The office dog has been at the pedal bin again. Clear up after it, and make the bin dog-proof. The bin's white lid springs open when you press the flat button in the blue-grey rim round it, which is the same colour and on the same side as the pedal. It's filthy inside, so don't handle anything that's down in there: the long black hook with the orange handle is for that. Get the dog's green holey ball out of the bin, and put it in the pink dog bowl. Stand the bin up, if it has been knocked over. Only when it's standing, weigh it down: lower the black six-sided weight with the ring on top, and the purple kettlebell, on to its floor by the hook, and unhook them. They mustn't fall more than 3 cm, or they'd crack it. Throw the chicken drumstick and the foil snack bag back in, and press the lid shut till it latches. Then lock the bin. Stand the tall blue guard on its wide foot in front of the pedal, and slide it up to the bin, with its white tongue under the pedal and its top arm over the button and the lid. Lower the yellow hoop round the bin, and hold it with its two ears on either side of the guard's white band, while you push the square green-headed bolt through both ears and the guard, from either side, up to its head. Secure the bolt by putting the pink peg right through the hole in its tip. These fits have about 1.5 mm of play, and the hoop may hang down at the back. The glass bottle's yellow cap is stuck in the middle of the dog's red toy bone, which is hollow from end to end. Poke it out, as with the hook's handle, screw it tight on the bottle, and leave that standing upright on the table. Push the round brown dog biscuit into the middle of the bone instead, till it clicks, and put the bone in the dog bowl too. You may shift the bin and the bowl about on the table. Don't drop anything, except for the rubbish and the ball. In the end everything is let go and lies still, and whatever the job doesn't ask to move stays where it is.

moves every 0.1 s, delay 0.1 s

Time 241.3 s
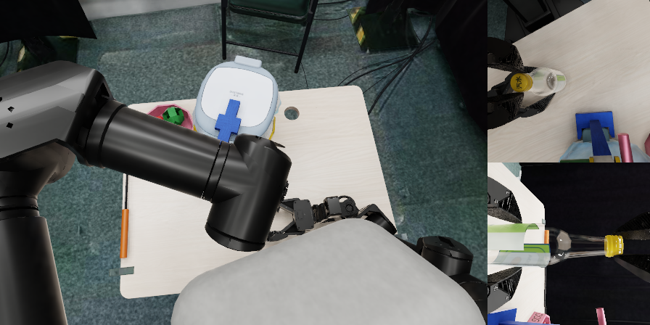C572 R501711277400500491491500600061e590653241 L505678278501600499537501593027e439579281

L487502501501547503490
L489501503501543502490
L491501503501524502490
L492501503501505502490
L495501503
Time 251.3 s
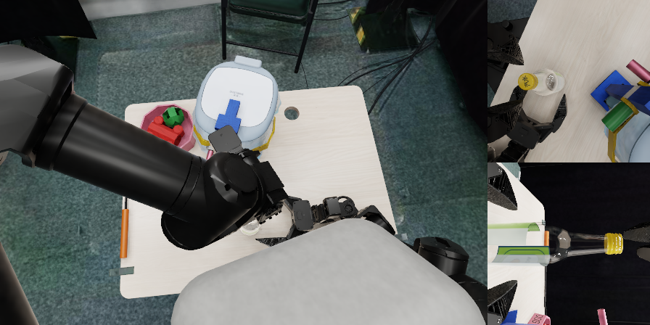C572 R501711277400500490490501600093e588653241 L503672276500600499587500549049e434560275

L492473500
L489474500
L482472498
L479468500
L487479500
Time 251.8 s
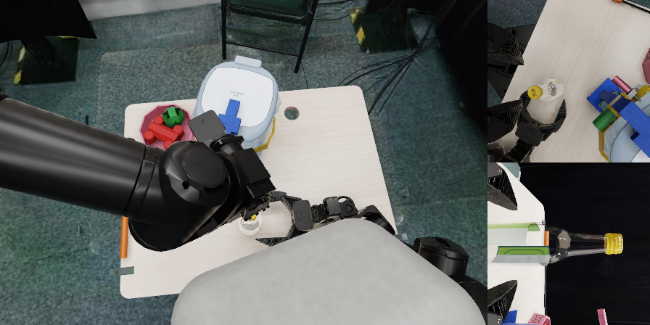C572 R501711277400500490490501600093e588653241 L496658276500600499587500549049e425552268

L496491500
hold
R514500501
R528500501
R537502503
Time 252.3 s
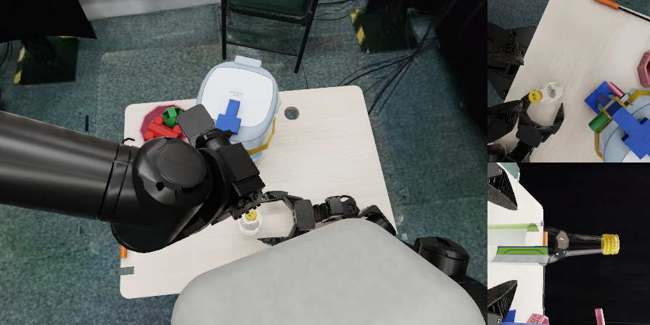C572 R504711277401499489489500599093e589653241 L494654276501600500587500549049e420549265

R537502501
R533492502
R528485501
R521484500
R513485497
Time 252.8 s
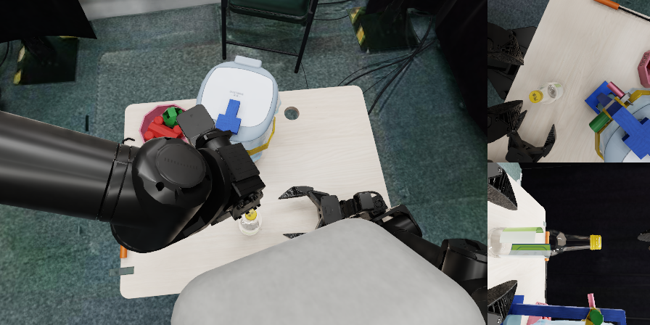C572 R519707280400500491491500600093e598650240 L494654275501600500587500549049e420549265

R509486498
R508487498
R505490498e515493493
R504492498e511494493
R504493500
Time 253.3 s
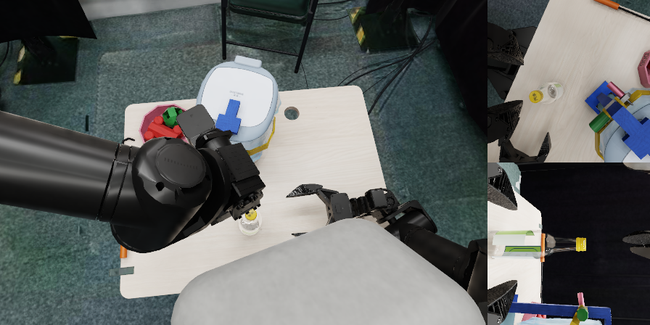C572 R524700279401500490490500599093e609644239 L494654275501600500587500549049e420549265

R504495500
R503496500
R503496499
R503496499
R503497499
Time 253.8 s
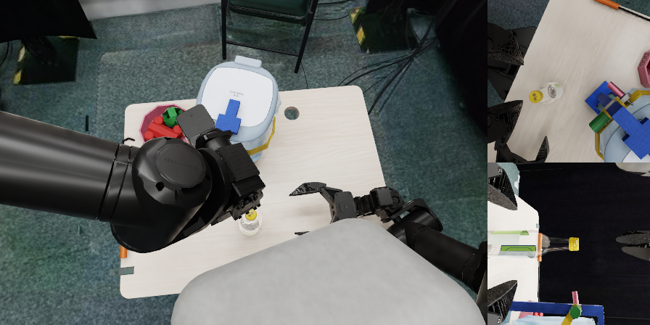C572 R525697280401499490490500599093e612642238 L494654275501600500587500549049e420549265

R502499499
hold
hold
R500502499
R500502499
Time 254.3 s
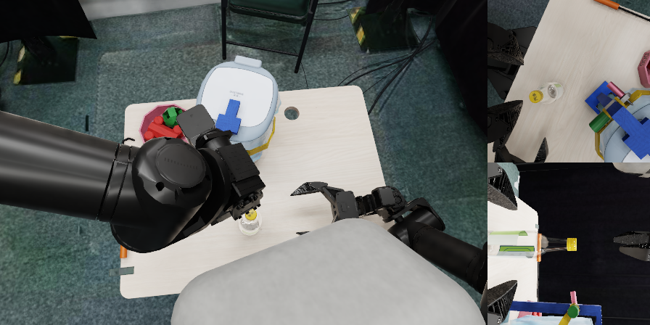C572 R526696280401499490490500599093e613641238 L494654275501600500587500549049e420549265

hold
hold
hold
hold
hold
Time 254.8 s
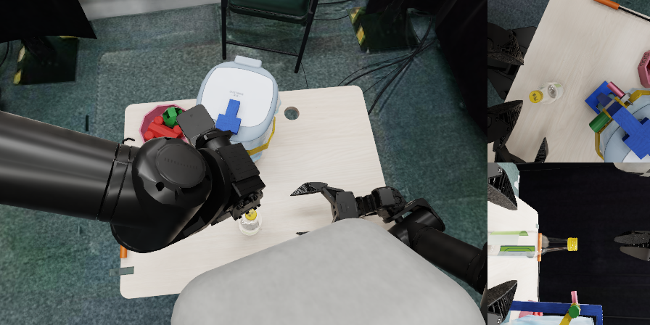C572 R526696280400500490490500600093e613641238 L494654275501600500587500549049e420549265

hold
hold
hold
hold
hold
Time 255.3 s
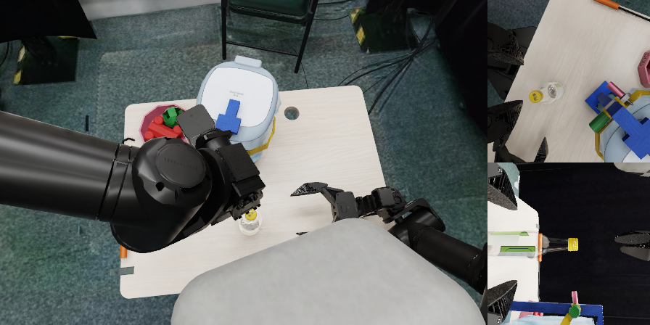C572 R526696280400500490490501600093e613641238 L494654275501600500587500549049e420549265

hold
hold
hold
hold
hold
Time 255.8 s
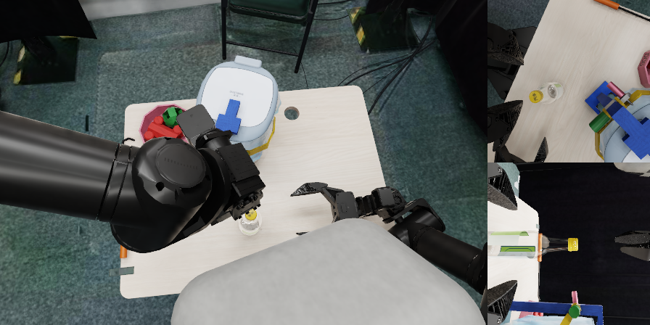C572 R526696280400500490490501600093e613641238 L494654275501600500587500549049e420549265

done
